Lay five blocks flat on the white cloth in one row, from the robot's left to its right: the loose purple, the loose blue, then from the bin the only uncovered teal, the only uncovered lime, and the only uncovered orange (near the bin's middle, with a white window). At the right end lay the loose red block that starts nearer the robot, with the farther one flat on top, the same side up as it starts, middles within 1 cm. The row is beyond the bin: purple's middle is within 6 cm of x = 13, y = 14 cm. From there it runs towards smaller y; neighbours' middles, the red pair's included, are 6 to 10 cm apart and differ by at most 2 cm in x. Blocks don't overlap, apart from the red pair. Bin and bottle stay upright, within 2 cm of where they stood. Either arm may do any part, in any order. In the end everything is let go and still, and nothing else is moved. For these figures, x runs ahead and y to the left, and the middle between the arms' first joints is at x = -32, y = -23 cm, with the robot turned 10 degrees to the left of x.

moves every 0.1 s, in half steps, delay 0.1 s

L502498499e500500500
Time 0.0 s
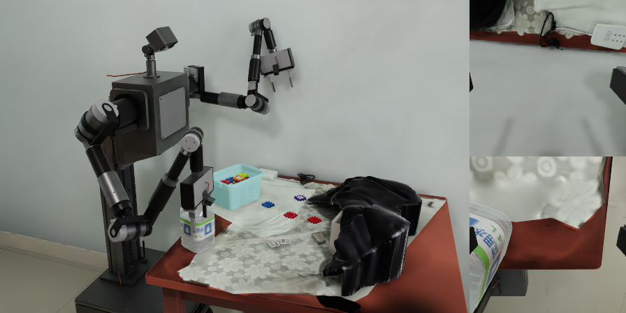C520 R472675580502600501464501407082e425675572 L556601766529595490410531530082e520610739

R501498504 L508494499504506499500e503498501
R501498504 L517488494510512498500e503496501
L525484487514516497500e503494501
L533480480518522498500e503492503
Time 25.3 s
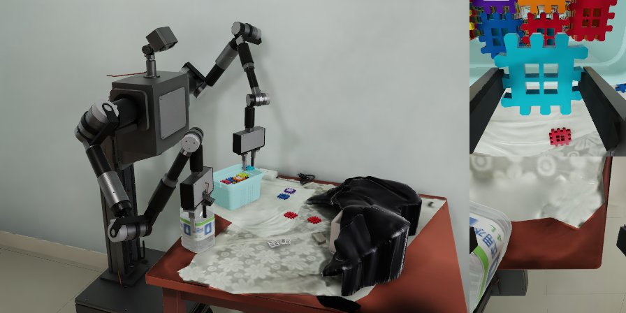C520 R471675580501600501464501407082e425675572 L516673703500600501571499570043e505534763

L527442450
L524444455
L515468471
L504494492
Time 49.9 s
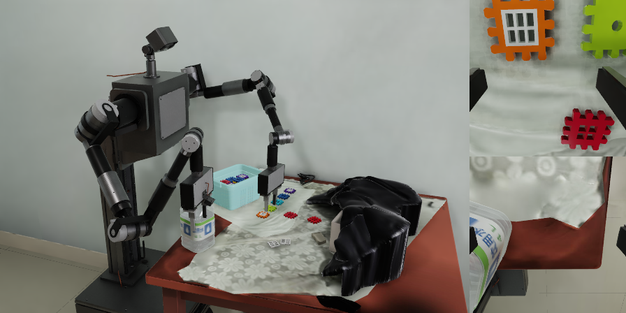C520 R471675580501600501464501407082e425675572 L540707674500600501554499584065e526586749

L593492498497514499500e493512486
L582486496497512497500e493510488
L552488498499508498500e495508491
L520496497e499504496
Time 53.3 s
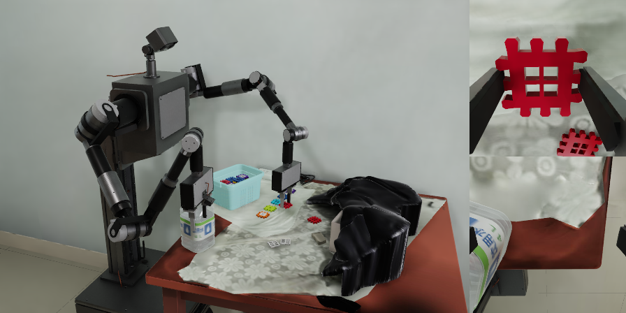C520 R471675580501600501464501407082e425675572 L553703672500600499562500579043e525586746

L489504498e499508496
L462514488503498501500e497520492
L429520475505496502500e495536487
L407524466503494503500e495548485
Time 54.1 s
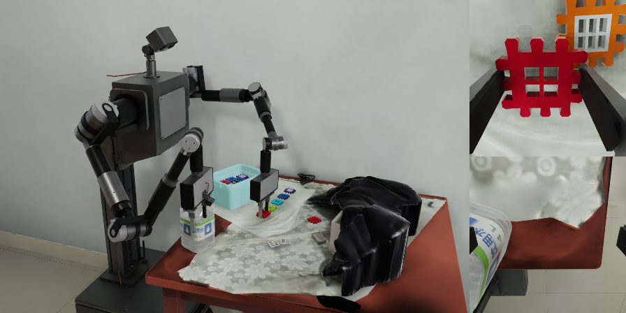C520 R471675580501600501464501407082e425675572 L528708662500600502554499584043e523599743

L461500476496492499500e496524495
L483498489e497510497
hold
hold
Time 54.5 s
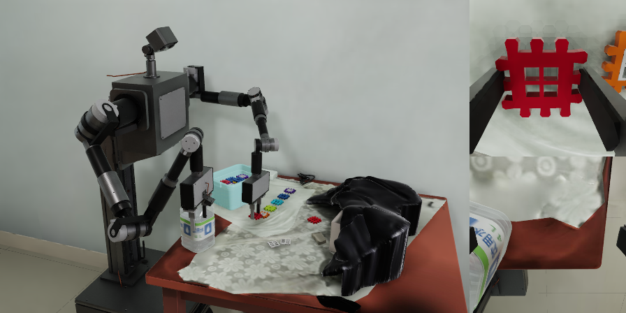C520 R471675580501600501464501407082e425675572 L521709659500600500550500586043e523603742

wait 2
L500508500
L500518500
L501520502
L501520502502502499500
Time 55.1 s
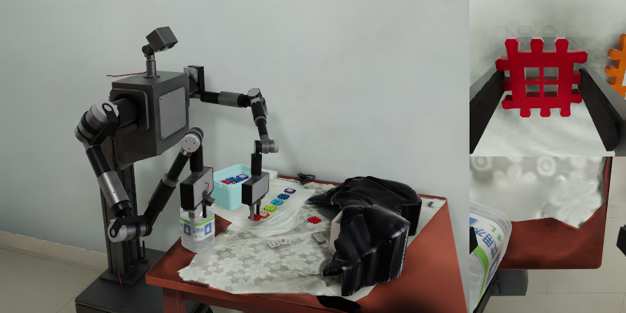C520 R471675580501600501464501407082e425675572 L521711659500600500550500587043e522605742

L498518501
L498516501
L500512500
L500508500
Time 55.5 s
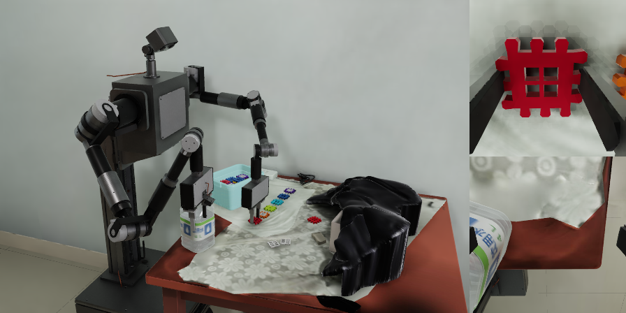C520 R471675580501600501464501407082e425675572 L521714659500600500551500586043e522607741

L500502500500500500514e501514504
L500500500500500500514e501512504
L497502499
L500500500
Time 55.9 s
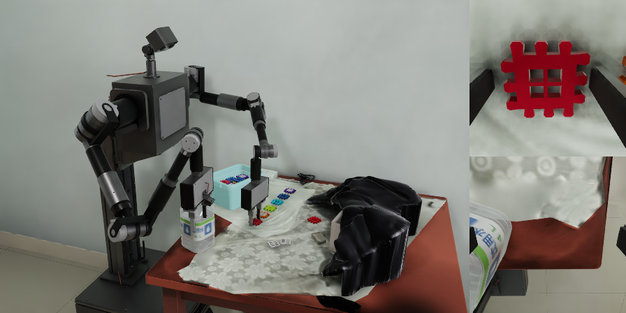C520 R471675580501600501464501407082e425675572 L521715658500600500551500586056e522609742

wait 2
L502482499
L502466499
L518452491
L533444484
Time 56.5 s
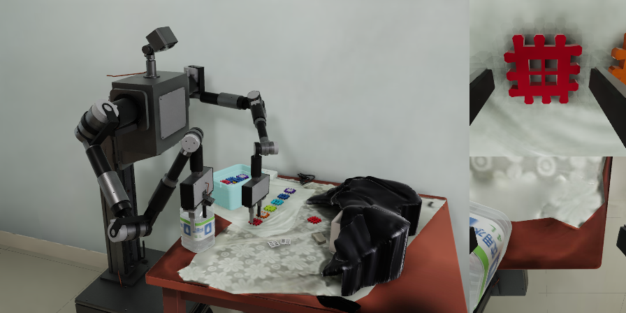C520 R471675580501600501464501407082e425675572 L522711658500600501551499586056e522607742

L538444482
L542446481
L523470487
L505492496
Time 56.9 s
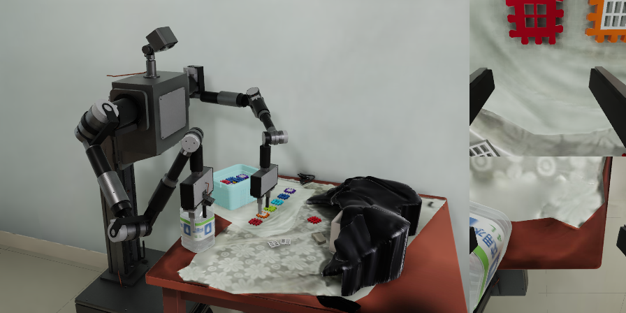C520 R471675580501600501464501407082e425675572 L530699655501600500551499586056e521603741

hold
hold
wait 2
L501502497498502501500e500500500
L505506496496508501500e501492502
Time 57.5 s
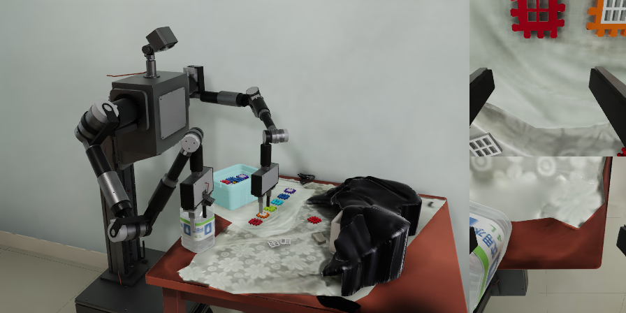C520 R471675580501600501464501407082e425675572 L530699654501600500551500586056e521602740

L509510495494516500500e503482501
L518516496491520499500e503474503
L527520499490524497500e504468505
L542520504488524496500e505464507
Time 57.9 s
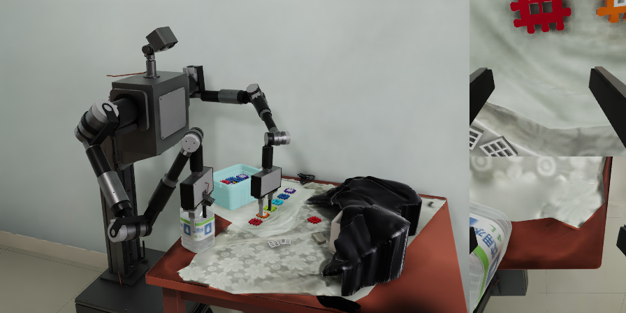C520 R471675580501600501464501407082e425675572 L532702653499600494562505578056e522598741

L559520511487522494500e505460509
L578518516488518490500e505460509
L601516527488514485500e504460511
L610506535489510483500e505460513
